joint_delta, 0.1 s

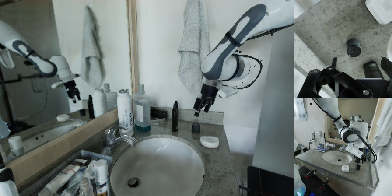R joints -40 -5 4 -145 10 154 -28, 422 -293 109, 23 -7 -97, 31 95 0, 88. Camera 262 457 382, 54 -81 -24, -84 -55 -3

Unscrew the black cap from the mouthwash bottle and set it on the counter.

R501494500497498497506500
